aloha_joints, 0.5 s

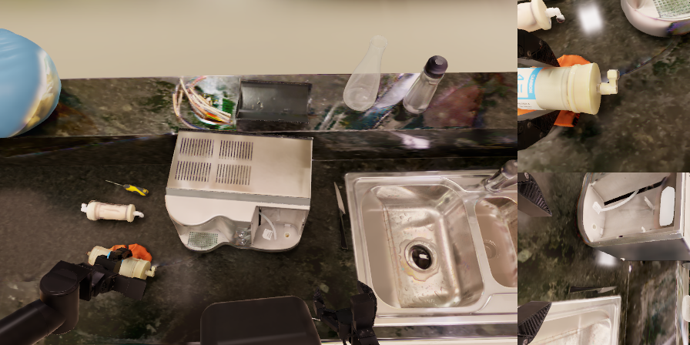R joints 58 -11 -3 -143 -8 23 2, 268 -223 131, 80 13 -58, 14 -99 -1, 103. L joints -7 81 -50 -115 -22 20 -29, 352 371 37, 38 -8 -92, -88 30 -38, 56. Camera 37 -3 1291, 44 -2 -90, -2 -100 1
[-0.130, 1.407, -0.867, -2.003, -0.383, 0.345, -0.513, 0.54, 1.017, -0.197, -0.053, -2.488, -0.136, 0.400, 0.042, 1.00]

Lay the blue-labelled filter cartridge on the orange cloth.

[-0.127, 1.404, -0.864, -1.996, -0.382, 0.347, -0.513, 0.34, 1.017, -0.197, -0.053, -2.488, -0.136, 0.400, 0.042, 1.00]
